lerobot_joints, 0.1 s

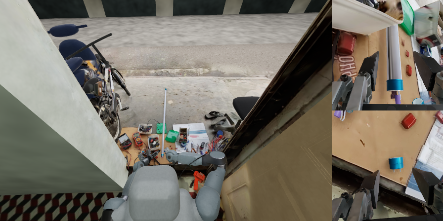R joints 4 57 -71 96 112 -41 58, 484 -103 76, 33 -7 -94, 51 -83 24, 47. L joints 57 -76 -13 -77 -64 27 4, 579 42 66, 71 -57 -42, -5 -63 77, 47. Camera -76 -37 1345, 70 -1 -71, -3 -100 -1
{"right_j1.pos": 3.6, "right_j2.pos": 57.2, "right_j3.pos": -70.5, "right_j4.pos": 95.7, "right_j5.pos": 112.5, "right_j6.pos": -41.4, "right_j7.pos": 58.1, "right_grip.pos": 46, "left_j1.pos": 56.6, "left_j2.pos": -76.1, "left_j3.pos": -13.3, "left_j4.pos": -77.3, "left_j5.pos": -64.0, "left_j6.pos": 27.4, "left_j7.pos": 4.1, "left_grip.pos": 47}

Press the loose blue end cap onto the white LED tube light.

{"right_j1.pos": 9.2, "right_j2.pos": 58.5, "right_j3.pos": -77.2, "right_j4.pos": 95.3, "right_j5.pos": 114.9, "right_j6.pos": -40.9, "right_j7.pos": 55.8, "right_grip.pos": 45, "left_j1.pos": 54.8, "left_j2.pos": -75.9, "left_j3.pos": -11.7, "left_j4.pos": -74.3, "left_j5.pos": -66.0, "left_j6.pos": 27.1, "left_j7.pos": 4.9, "left_grip.pos": 46}
